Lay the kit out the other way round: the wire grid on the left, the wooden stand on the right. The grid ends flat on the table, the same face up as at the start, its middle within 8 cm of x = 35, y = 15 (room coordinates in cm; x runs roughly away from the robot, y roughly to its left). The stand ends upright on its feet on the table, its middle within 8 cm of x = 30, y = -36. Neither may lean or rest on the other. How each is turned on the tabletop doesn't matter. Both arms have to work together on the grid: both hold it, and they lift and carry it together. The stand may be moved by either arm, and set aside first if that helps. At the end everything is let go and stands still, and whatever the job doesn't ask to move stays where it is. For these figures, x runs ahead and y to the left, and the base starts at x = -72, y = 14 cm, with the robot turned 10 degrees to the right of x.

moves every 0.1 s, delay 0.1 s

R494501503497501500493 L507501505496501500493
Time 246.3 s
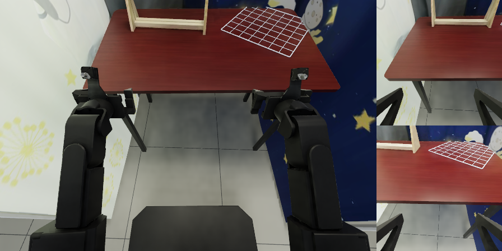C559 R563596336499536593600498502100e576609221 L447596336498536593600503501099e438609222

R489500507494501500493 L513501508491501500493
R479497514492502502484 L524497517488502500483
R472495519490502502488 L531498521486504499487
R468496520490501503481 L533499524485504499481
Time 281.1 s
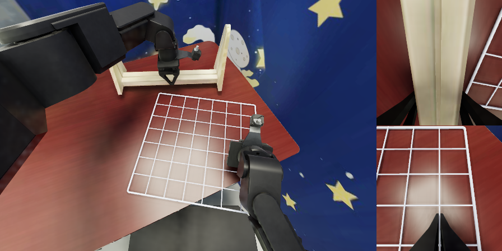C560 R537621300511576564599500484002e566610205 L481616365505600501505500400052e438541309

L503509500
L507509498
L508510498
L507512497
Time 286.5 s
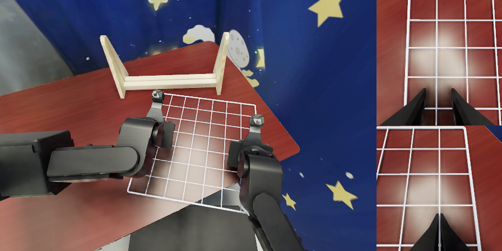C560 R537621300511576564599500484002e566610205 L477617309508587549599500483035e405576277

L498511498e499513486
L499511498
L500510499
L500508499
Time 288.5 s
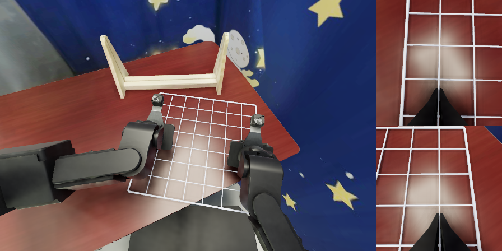C560 R537621299511578562599499484003e566610206 L476621308507588546599500485002e405577275

R501472501 L501470501
R501466505504501500499 L501464505503501499498
R500474506504501501499 L500475505503501499498
R500485504504500502499e493501501 L500487504503501499498
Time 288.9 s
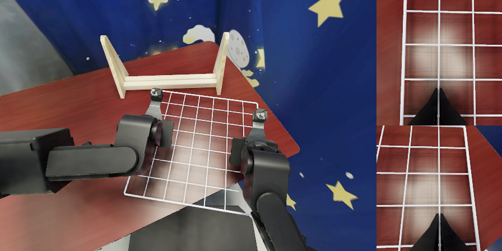C560 R538614299512577562599498484003e565611208 L476612309507588546599500485002e405573279

R500492502e494501498 L499495500
R499493501502501502499 L499496500
R499493500502501502499 L500495500
R499493500502501502499 L500496500
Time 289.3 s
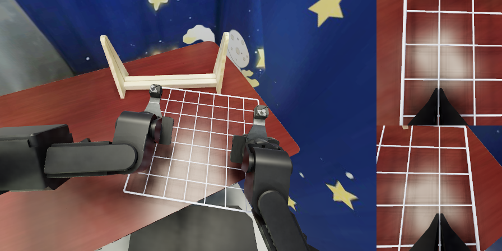C560 R538613300511577563599498485003e564611209 L476612309507588547599500485002e405572280

R500494500 L500496500
R499496500 L500497500
R499498500
hold
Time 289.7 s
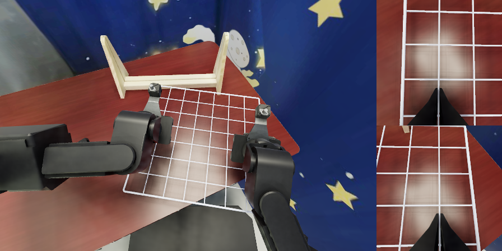C560 R538612300511577563599499484003e564611209 L476611309508588548599500485002e405572280

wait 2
B502501506
B500502512
B499502516
B497502519
B496503520
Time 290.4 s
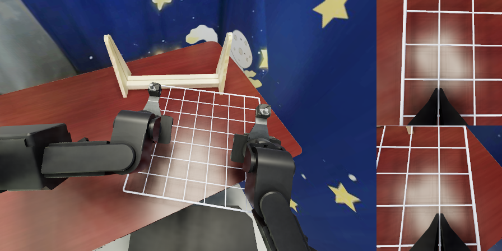C559 R542608304509576564599500486003e569607213 L480607312507588548599500487002e409568282

B494503520
B493503521
B492502521
B491502521
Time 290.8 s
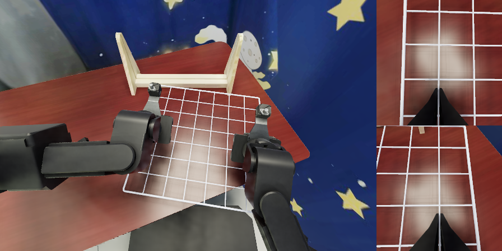C559 R538607299510576564599500485003e565606207 L476606307507588548599499486002e406567277

B490501520
B490501520
B490501520
B490502520
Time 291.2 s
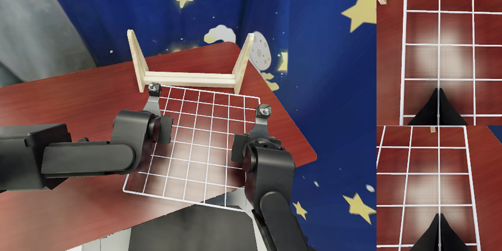C559 R540610303509576564599500486003e568609212 L478609310507588548599500487002e408570280

B490502520
B490502520
B490502520
B490502520
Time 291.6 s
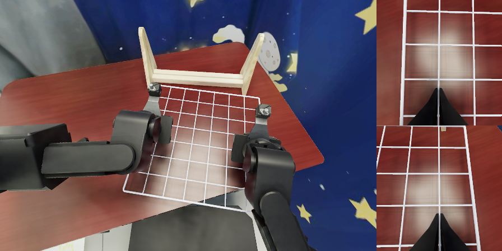C560 R539611303510576564599500485003e565610211 L477610312507588548599500485002e406571283

B490502520
B490502521
B490502521
B490502520
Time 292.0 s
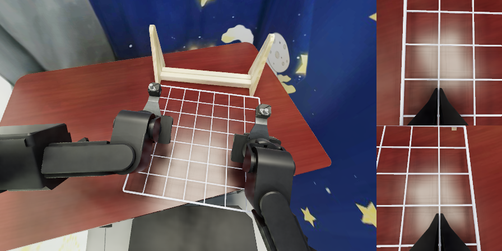C559 R538609303508576564599500488003e568608213 L477608310506588548599500489002e407570279

B490502520
B490502520
B490502520
B491502520
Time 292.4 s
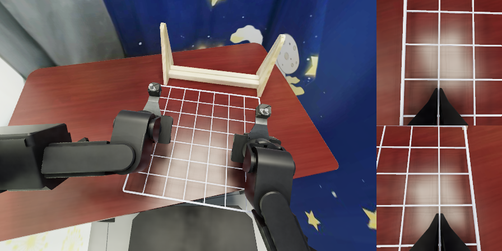C559 R539609302510576564599500485003e566608210 L477608310507588548599500486002e406569280

B491502520
B490502520
B490502521
B490502521
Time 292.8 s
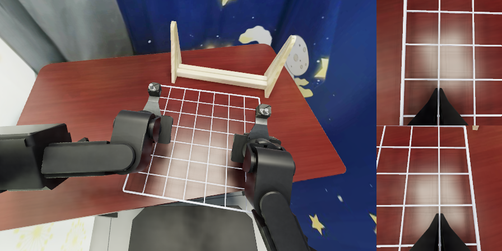C559 R539607303510576564599500486002e566606212 L477606311507588548599500486002e407567281

B490502521
B490502520
B490502520
B490502520
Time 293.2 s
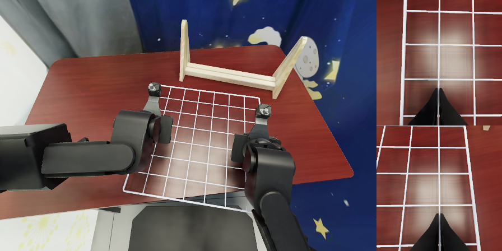C560 R542610300510576564599500485002e568609208 L480609308507588548599500485002e409570279

B490502520
B490503520
B490503520
B491503520
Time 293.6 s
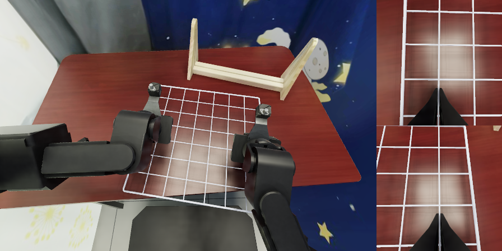C560 R539606304508576564599500488002e568606213 L477606311506588548599500488002e407567279

B491503520
B491503521
B490503521
B490502520
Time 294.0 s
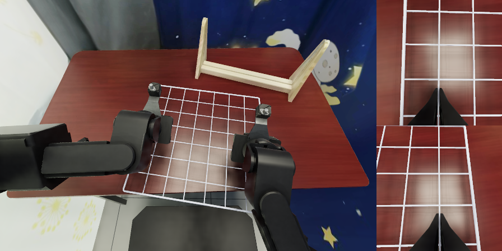C559 R539610300510576564599500485002e566609209 L477609309507588548599500486002e407571279

B490502520
B490503520
B490503520
B490503520
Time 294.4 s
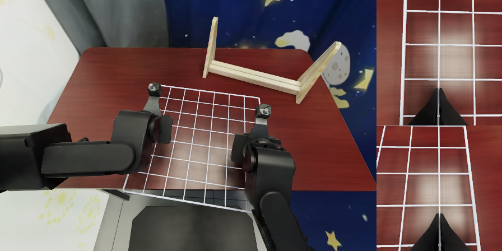C560 R542610300509576564599500486002e569610209 L480609308507588548599500487002e410571278

B490503520
B490503520
B491503520
B491503521
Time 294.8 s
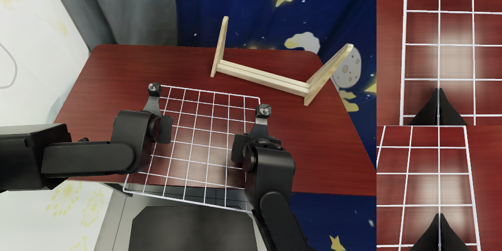C559 R540608305510576564599500486002e568607214 L478607314507588548599500486002e408568284

B491503521
B490503520
B490503520
B490503520
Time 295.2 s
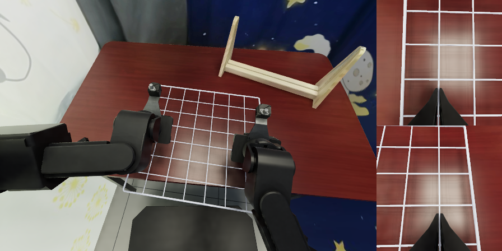C559 R537605301510576564599500486002e564605210 L475604309507588548599500486002e405566279

B490503520
B491504520
B491504520
B491504520
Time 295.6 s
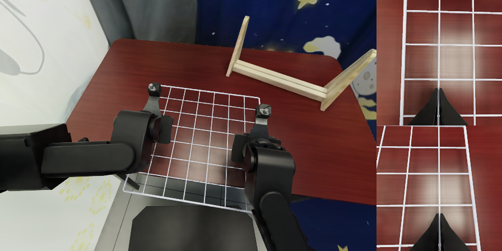C560 R540609303509576564599500486002e568608212 L478608311507588548599500487002e408570281

B490503521
B490503521
B490503521
B491503520
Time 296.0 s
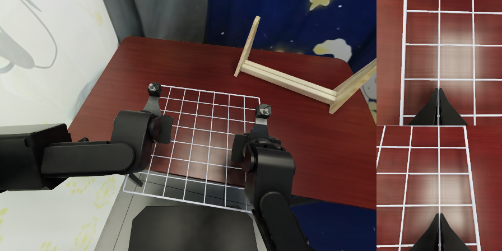C559 R538607307509576564599500486002e566606216 L476606315507588548599500487002e406567285

B491504520
B491504520
B491504520
B490504520
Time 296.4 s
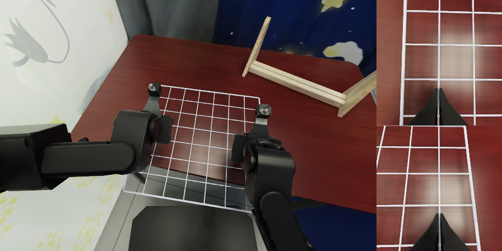C559 R538608305509576564599500486002e566607214 L477607313507588548599500487002e406569283

B491504520
B492503515
B494503509
B495502504
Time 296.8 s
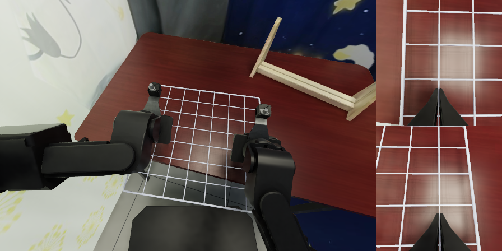C559 R542608300510576564599500485002e569608209 L480607309507588548599500485002e410569280

hold
hold
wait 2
R501498512 L500499510
R502497524500499500499 L501498520500498500498
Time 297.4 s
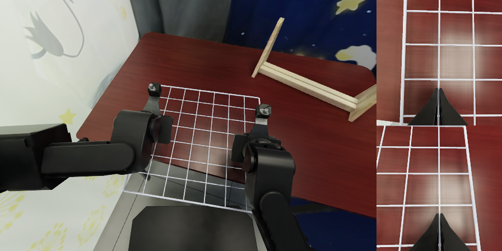C560 R543611303511577563599500484002e569610215 L482610313508588547599500483002e411570284

R502493538502498500499 L500496531501496500498
R505491543502498499499 L503495535501496500498
R506493540501498499499 L505496532501496500498
R505493540501498499499e499499535 L504497532500497500498
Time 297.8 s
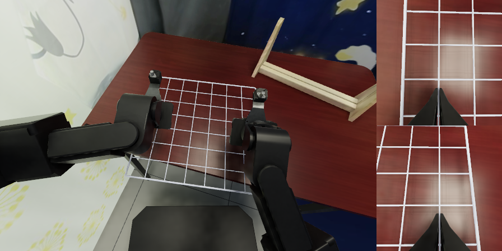C560 R543609317507577563599501487002e569610226 L481608325505587548599501488002e411568286

R505494540501498499499e498498534 L504498533500497500498
R505495540501499499499 L502496534500496499498e509491513
R503495541501498500499 L500497534500496499498e508490513
R501495541 L499495536501496501498
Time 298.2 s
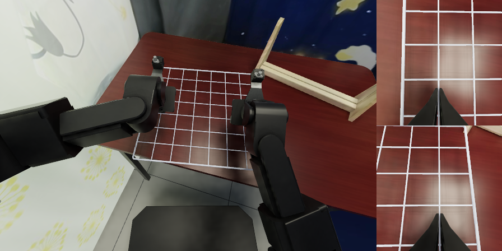C560 R544607333505577564600501492003e570609241 L482606338504588548600500491002e414566290

R503496540500499499499 L501498534500496500498
R501498540500498499499 L500500534500496500498
R499497541 L497501535500496500498
R499497540500498499499 L497500534500496499498
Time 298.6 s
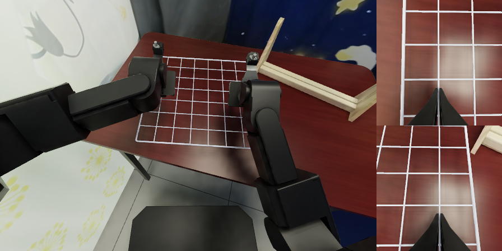C560 R543607348504576564600500495003e569606253 L481606351502587549600501494002e417564294

R497499540 L494500534500496499498
R495500540500499500499 L492502535499496500498
R494501539 L491502534499496500498
R492502539500499500499 L490504533499496499498
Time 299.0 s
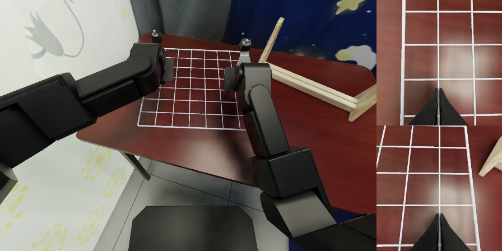C560 R541607362502576565600499497003e568601265 L479606363501587549600501496002e419562296

R489503538 L486506533499496499498
R488504536499499500499e496482532 L485507532499496500498
R487504536e496480533 L484507531499496500498
R488503537500498498499 L483508531499496500498
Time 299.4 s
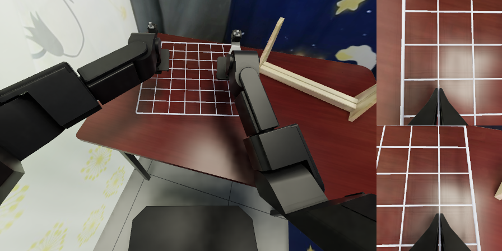C560 R537609374501576565600501498003e565596274 L474607374501587549600501497002e422561298

R487505535 L483508530499496500498
R492503521 L488507518499496500498
R494507516 L490510513498496499498
R495510517 L491513514
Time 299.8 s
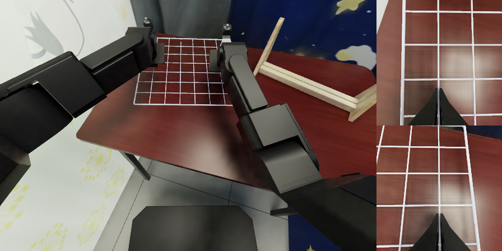C560 R533611383500576565600500500003e562591282 L470609382500587550600501499002e424559300

R494510517499499500499e499485518 L490514514499497500498
R494506515e502485517 L491510513
R499500511 L496507508
R502500507 L501507504
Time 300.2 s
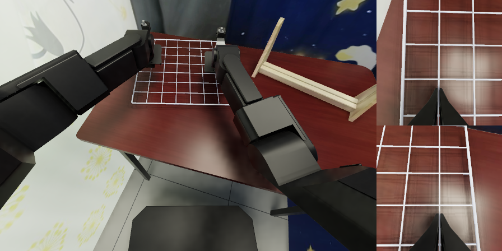C560 R529616387499577564600501501003e561588286 L467614386498587549600502501002e426559301

R503502505 L501508502
R502505504 L502510500
R502506503 L502511499
R503506503 L501512499
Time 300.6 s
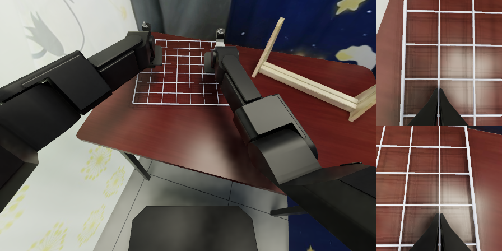C560 R529618388499576565600501501003e561587287 L467616387498587549600502501002e427560301

R503507502e506495505 L501512499
R503507502e507495506 L501511499
R504503502499499497499 L503508499
R505502502 L504506498
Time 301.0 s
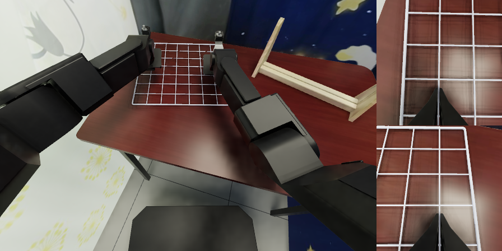C560 R528619388498576565600501501003e562587287 L466618387497587549600502502002e428561301

R505501502 L504504498
R505501502 L504504498
R505501502 L504504499
R505501501 L504504498
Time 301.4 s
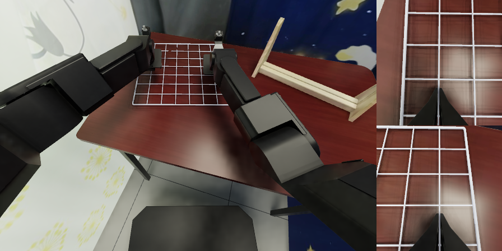C560 R528619389499576565600501501003e562586288 L466618387497587549600502502002e428561301

R504501501 L503504499
R503501500 L502502499
hold
hold
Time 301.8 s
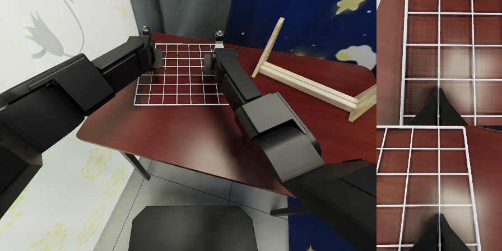C560 R529619389499576565600500501003e563586288 L467619387498587549600501502002e428561301

hold
R501499500500500500514 L500498500499500499514
R501497500500500500508 L500495500499500500508
R500494500501500500520 L499493501501500500519
R498492501501500500513 L499492502501500501513
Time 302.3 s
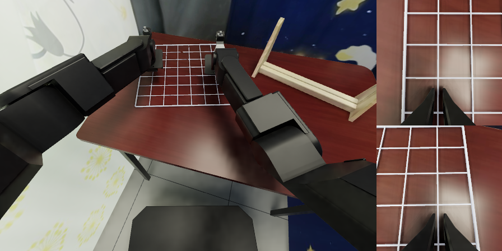C560 R530620389499577564600500501016e563586288 L468618386500588547600500502016e428561301

R498483501501500500508 L497483501501500501508
R498472501 L496475502
R497458496504499501500 L496464496
R497448491505499501500e513498500 L489459489502500502500
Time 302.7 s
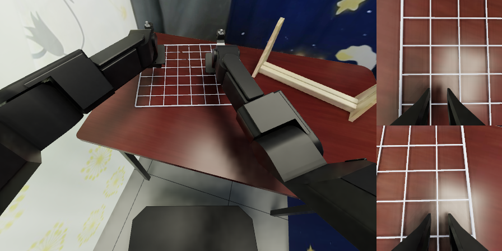C560 R531612386500579561600500500023e565586288 L470609384501589546600498502023e426558301

R496454487506499501500e513500498 L489466485502501502500
R494465485505498500500 L493474485503501502500
R493480490503498500500 L497488490
R493493495503498501500 L496496496
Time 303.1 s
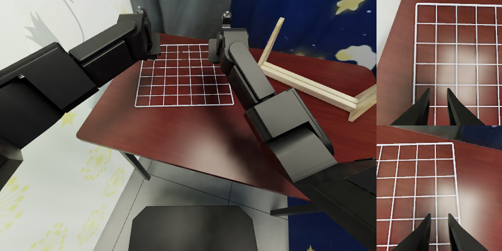C560 R530601382499577564600500501023e568585288 L470600380502587548600497501023e421556300

R497499497 L492501499
R498499497 L490502500
R498498498 L490502500
R498497498 L490502500
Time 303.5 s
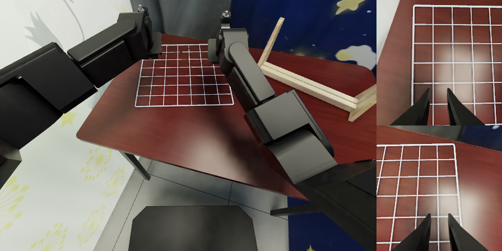C560 R530601382499577564600500501023e568586287 L469600380501587548600498501023e420556300

R498498498 L492501500
L496501500
hold
hold
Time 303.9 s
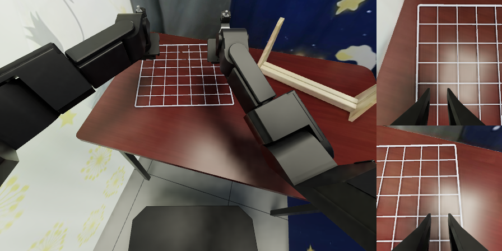C560 R530601381498576565600501501023e568586287 L468600379500587548600499502023e420556299

hold
hold
hold
hold
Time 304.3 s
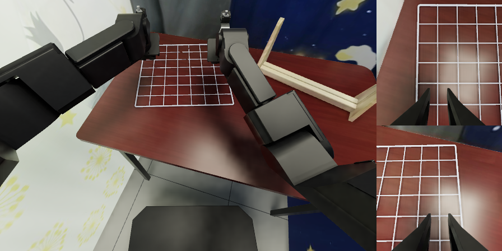C560 R530601381498576565600501501023e568586287 L468600379500587548600500502023e420556299

hold
hold
hold
hold
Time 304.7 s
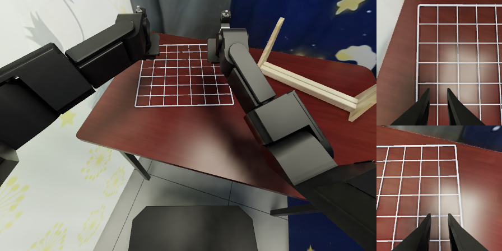C560 R530601381498576565600501501023e568586287 L468600379500587548600500502023e420556299

hold
hold
hold
hold
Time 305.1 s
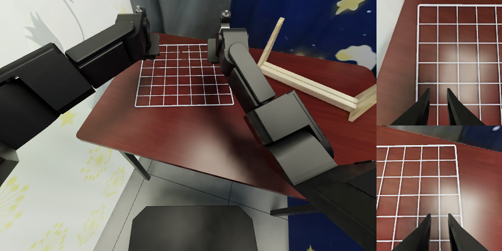C560 R530601381499576565600501501023e568586287 L468600379500587548600500502023e420556299

done
